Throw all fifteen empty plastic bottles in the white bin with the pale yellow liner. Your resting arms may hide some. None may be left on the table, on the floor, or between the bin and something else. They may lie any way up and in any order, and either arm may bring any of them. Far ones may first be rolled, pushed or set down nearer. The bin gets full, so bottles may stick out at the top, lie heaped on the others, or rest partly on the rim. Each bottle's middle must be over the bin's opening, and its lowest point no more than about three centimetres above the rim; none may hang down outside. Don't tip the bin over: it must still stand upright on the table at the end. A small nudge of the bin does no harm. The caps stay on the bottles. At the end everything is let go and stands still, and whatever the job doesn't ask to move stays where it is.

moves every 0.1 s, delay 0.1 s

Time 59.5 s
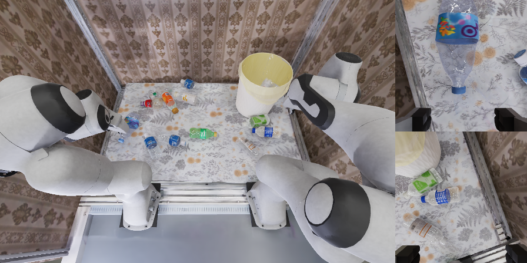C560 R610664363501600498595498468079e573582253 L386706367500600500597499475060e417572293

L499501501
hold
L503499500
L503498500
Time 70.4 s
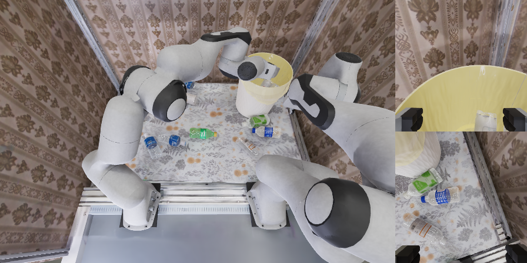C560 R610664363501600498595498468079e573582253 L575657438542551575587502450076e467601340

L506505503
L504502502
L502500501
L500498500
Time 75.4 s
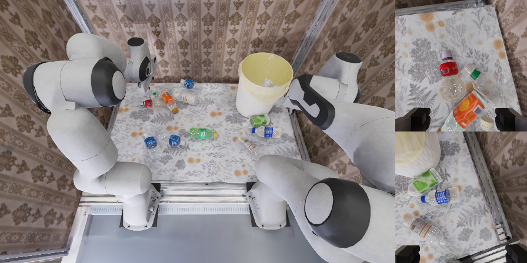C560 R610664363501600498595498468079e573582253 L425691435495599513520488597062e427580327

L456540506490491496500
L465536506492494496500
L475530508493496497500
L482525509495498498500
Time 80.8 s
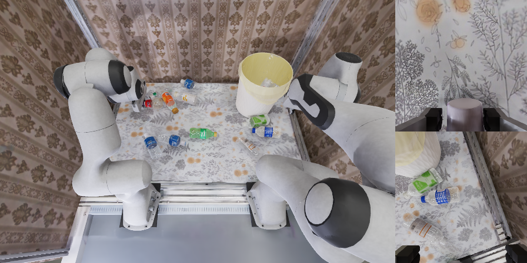C560 R610664363501600498595498468079e573582253 L404735434500600500507500600042e418602354

L500498500500500500491
L500497499500500500491
L500497499500500500491
L500497498500500500491
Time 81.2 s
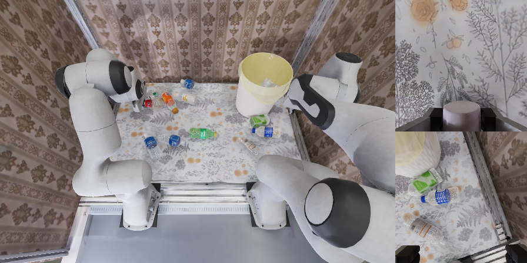C560 R610664363501600498595498468079e573582253 L404736435500600500507500600032e418603355

L500497498500500500491
L501497498500500500495
L501497498500500500495
L501497498500500500495
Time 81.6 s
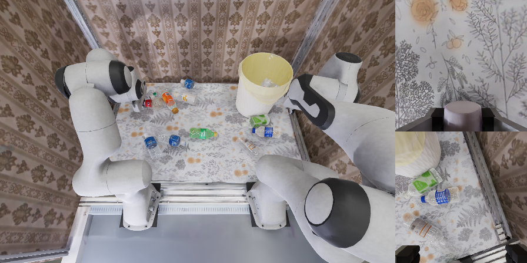C560 R610664363501600498595498468079e573582253 L404736435500600500507500600030e418603354

L500497498500500500506
L500497498
L500498497
L500499497
L500499496
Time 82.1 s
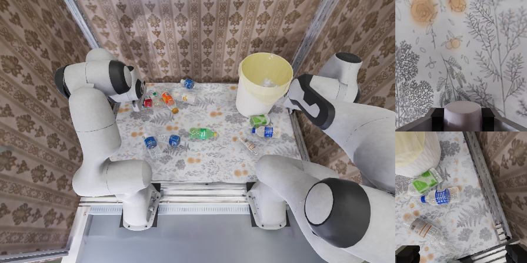C560 R610664363501600498595498468079e573582253 L404735435500600500507500600030e418602354

L500500497
L500500498
hold
hold
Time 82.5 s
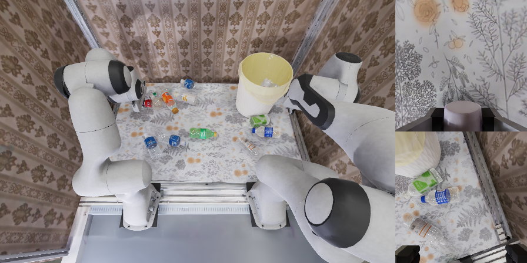C560 R610664363501600498595498468079e573582253 L404735434501600500507500600030e418602354

hold
L502489500
L505479500
L516461498
L527447495
L545434491
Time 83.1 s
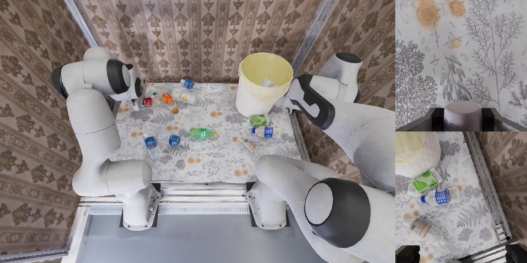C560 R610664363501600498595498468079e573582253 L406730435501600501507499600030e419599351

L560427488498499499500
L572427486497499496500
L577430484497498492500
L578436484497498489500
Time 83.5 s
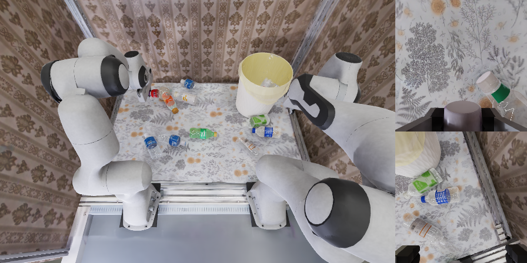C560 R610664363501600498595498468079e573582253 L426707434506600501509499600030e424587339

L578441484497497487500
L579446485496497485500
L581449487496498484500
L584452489496498482500
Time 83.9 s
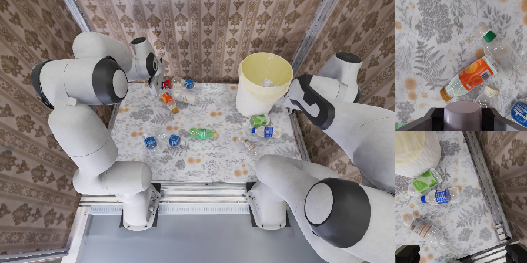C560 R610664363501600498595498468079e573582253 L447691431518598500509498600030e428581329

L586453492495498481500
L588454495495499480500
L589455497495499479500
L591457499495500478500
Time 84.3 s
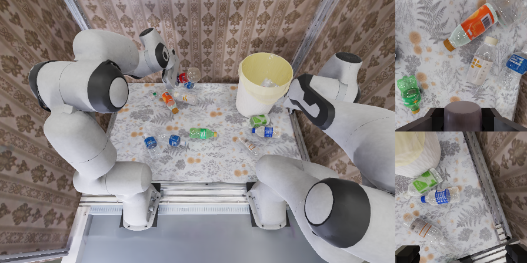C560 R610664363501600498595498468079e573582253 L473677428537593499508498600030e431578324

L592460500495500478500
L594463501495500478500
L596466503495501477500
L599470505495501477500
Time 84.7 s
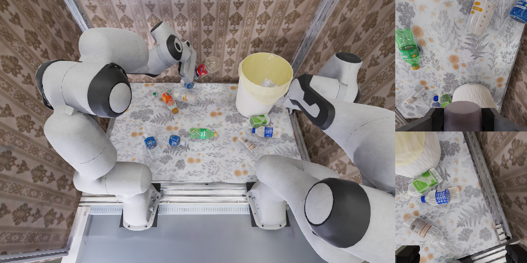C560 R610664363501600498595498468079e573582253 L499664426556583498507498600030e435578323

L601475508495501477500
L603479511495501477500
L604482514496500477500
L606486515496500478500
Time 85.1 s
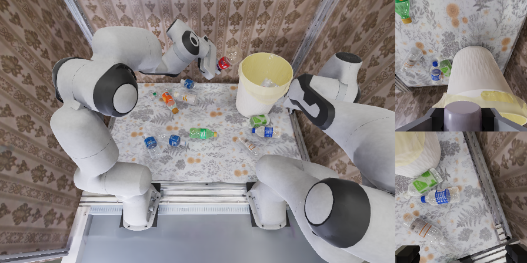C560 R610664363501600498595498468079e573582253 L530654424574567494508499600030e440582329

L608489516496500479500
L609493517496500480500
L611496518496500480500e549557548
L604502519496500482500e552562544
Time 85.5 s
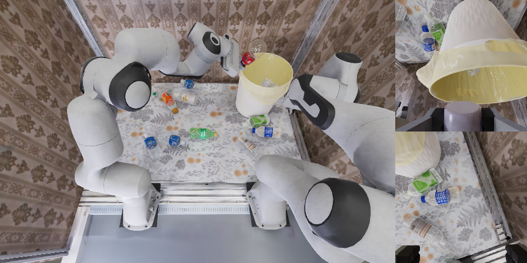C560 R610664363501600498595498468079e573582253 L555650425584555493509499600030e446589337

L598507520497499484500
L583514520497499488500
L571518520497499490500
L554522518497499493500
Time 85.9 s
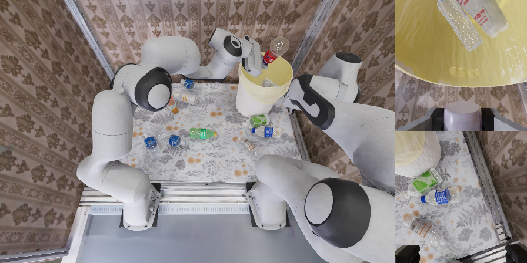C560 R610664363501600498595498468079e573582253 L582650427590542491510499599030e459603346

L541523516498498496500
L528521514498498498500
L520517511
L515511508499499499540
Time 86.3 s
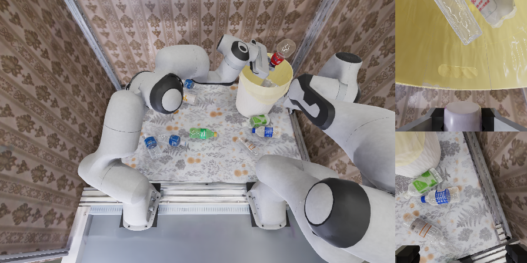C560 R610664363501600498595498468079e573582253 L589655429592539492509500600030e464611350

L513508506499499500540
L512506504499500500536
L512506503499500500515
L512507502
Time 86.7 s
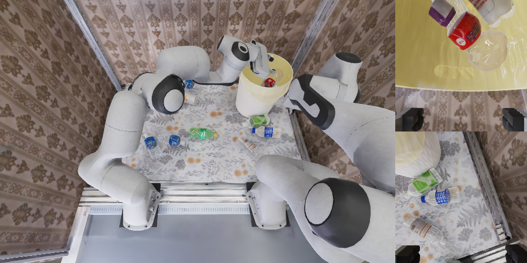C560 R610664363501600498595498468079e573582253 L590655431592538492509499600076e465613351

L511508501
L510508501
L507504502
L504499504
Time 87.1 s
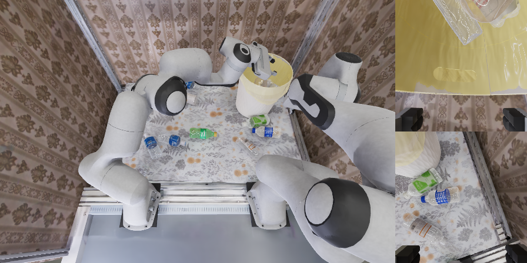C560 R610664363501600498595498468079e573582253 L593658430592538491509501600076e467615351

L500496504
L498495502
L498497500
L498499498
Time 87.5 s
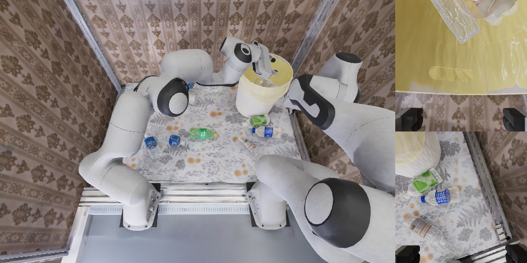C560 R610664363501600498595498468079e573582253 L593658432592538492508500600076e468617351

L498500497
L498500497
L498500497
L498500498
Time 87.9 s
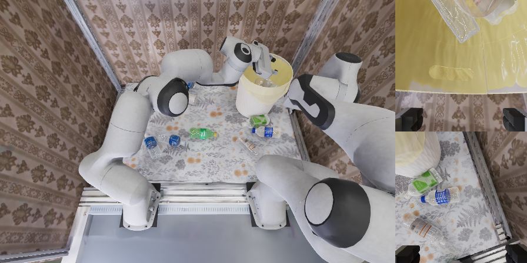C560 R610664363501600498595498468079e573582253 L593657431592538492508500600076e468617351

L498500498
L498500498
L498500499
L498500499
L498500499
L498500499
L498500499
L498500499
L498499499
L499499499
hold
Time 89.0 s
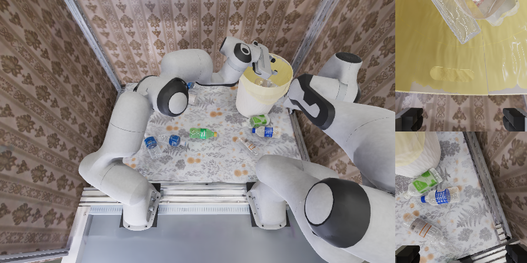C560 R610664363501600498595498468079e573582253 L593658431592538492509501600076e468616351

hold
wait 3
L493494501501501501500
L485487502502501502500
L467479503504504505500
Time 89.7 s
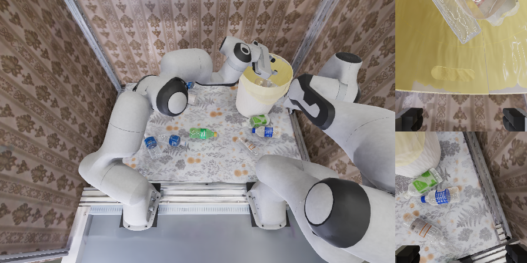C560 R610664363501600498595498468079e573582253 L592657431592538491509501600076e467615351

L451473503505505507500
L431478503507508511500
L416485502509510514500
L408500500511512516500
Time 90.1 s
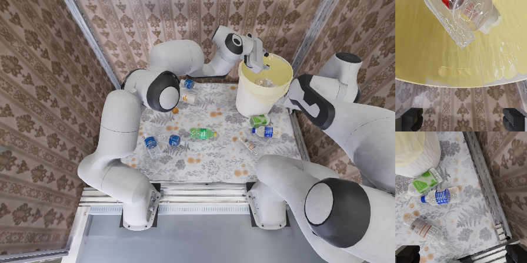C560 R610664363501600498595498468079e573582253 L579650433589544488515497599076e460607349

L407512498512514517500
L411523496513515518500
L416530495513516518500
L421533495514516518500
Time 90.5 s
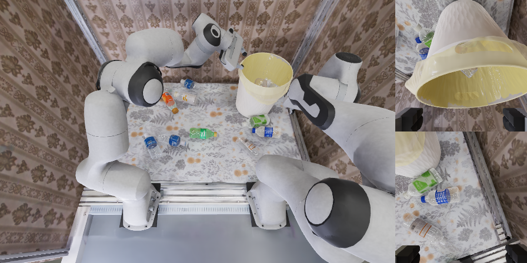C560 R610664363501600498595498468079e573582253 L547654435575563481531491595076e448595345

L424535495514517518500
L427536496515518518500
L428536497515518519500
L429536499515518518500
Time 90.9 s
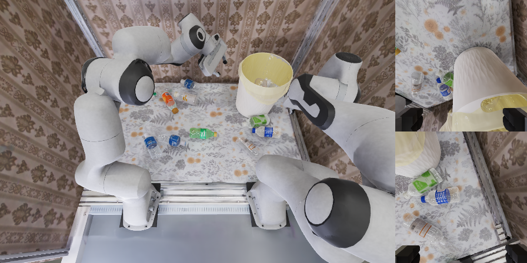C560 R610664363501600498595498468079e573582253 L525665434559578479546488588076e443591342

L430536499515519518500
L430537500515519518500
L430537501515519517500
L431538504516518516500
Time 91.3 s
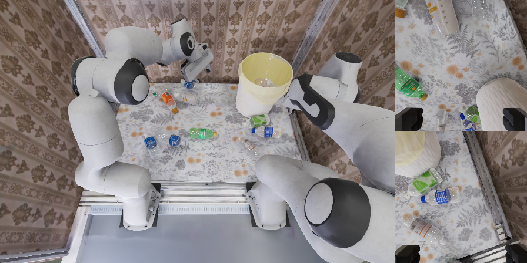C560 R610664363501600498595498468079e573582253 L501677433537591480563491577076e440588339

L431539505516518516500
L431540506516517515500
L431540506515517514500
L437537506514515512500
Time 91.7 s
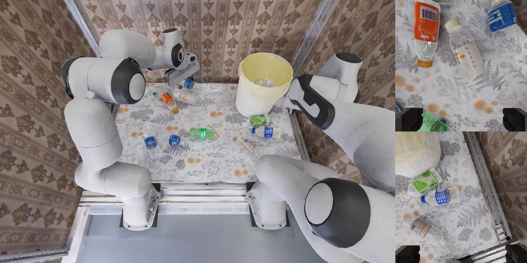C560 R610664363501600498595498468079e573582253 L474692433514598487578497563076e437587338

L442534507513513510500
L453528507511511508500
L462523508510510506500
L474516509508508504500
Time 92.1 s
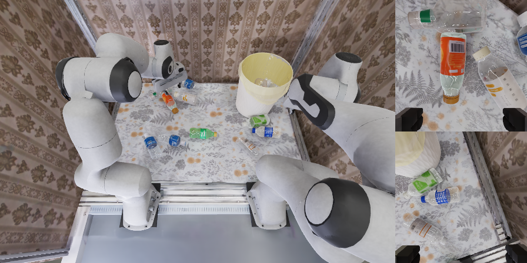C560 R610664363501600498595498468079e573582253 L457701433503600493583501556076e434586338

L483512510507507502500
L491508511506505501500
L497506512506505500500
L502504513505504500500
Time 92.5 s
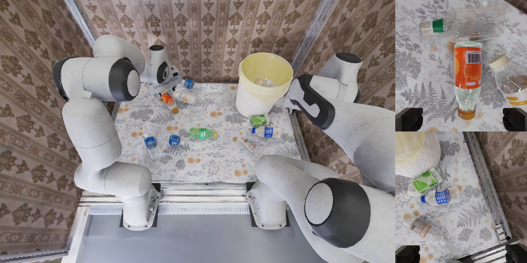C560 R610664363501600498595498468079e573582253 L449705432500600495585503553076e433586338

L505502513505504499500
L506501513505503499500
L506501513505503499500
L506501513505503499500
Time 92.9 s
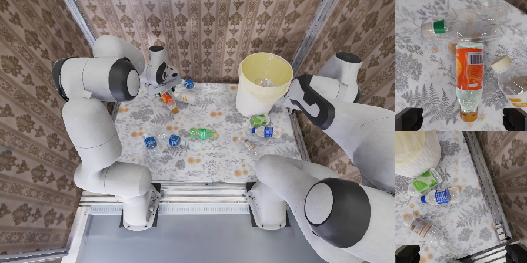C560 R610664363501600498595498468079e573582253 L448706432499600496585503552076e433587338

L506502511504503499500
L505503508
L504504505
L504504504
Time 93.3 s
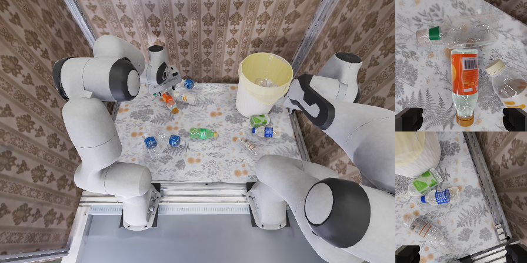C560 R610664363501600498595498468079e573582253 L449705434500600500587500550076e433587338

L503502503
L502500503
L501499503
L500499502
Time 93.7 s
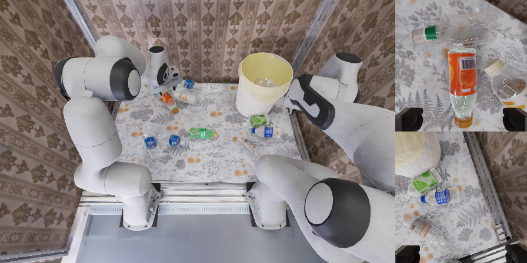C560 R610664363501600498595498468079e573582253 L450706435500600500587500550076e433587339

hold
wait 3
L500509499
L500518499
L500533500499499501500
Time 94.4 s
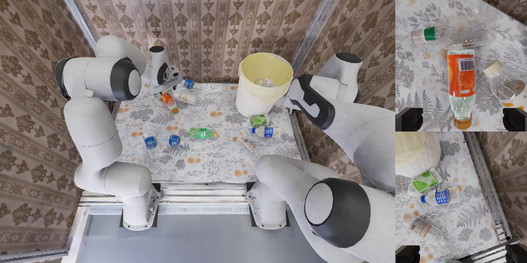C560 R610664363501600498595498468079e573582253 L450707435500600500587500550076e433588340

L500545501
L500553502
L500556503
L499550504
